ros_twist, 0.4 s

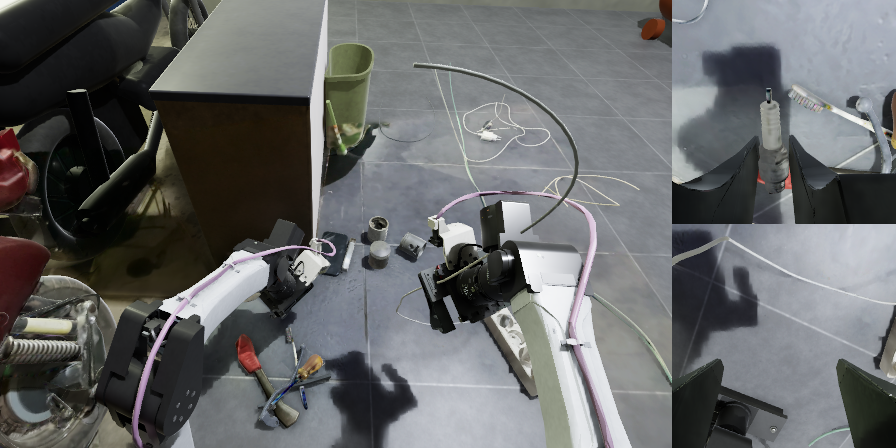R 269 -217 260, 39 20 -90, 43 -90 -1, 81. L 356 113 89, 25 -16 -95, -70 -71 -6, 20. Camera -44 -3 821, 68 0 -74, 3 -100 3

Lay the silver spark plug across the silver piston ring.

right_twist: {linear: {x: -0.003, y: 0.045, z: -0.034}, angular: {x: 0.00, y: -0.01, z: 0.36}}
right_gripper: {position: 0.080}
left_twist: {linear: {x: 0.113, y: -0.001, z: -0.001}, angular: {x: -0.07, y: -0.12, z: -0.19}}
left_gripper: {position: 0.000}
